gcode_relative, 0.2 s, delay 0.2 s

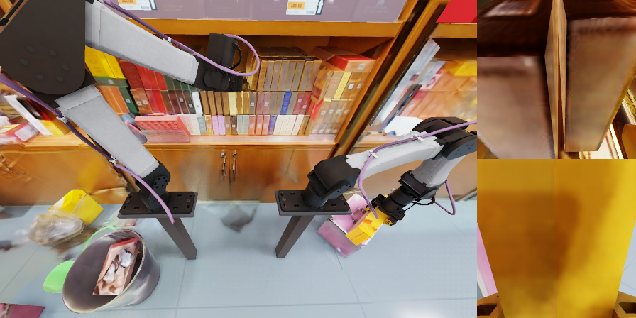R 67 -636 267, 1 0 -100, -84 -55 -1, 50. L 375 48 739, 96 2 -29, 1 -100 -2, 92. Camera -252 5 928, 73 -3 -69, -2 -100 1

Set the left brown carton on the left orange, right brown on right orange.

T1 G91 G1 X0.0 Y0.0 Z0.0 A0.0 B0.0 C0.0 S8.9
T2 G91 G1 X5.3 Y0.1 Z0.3 A0.0 B0.0 C0.0 S93.0
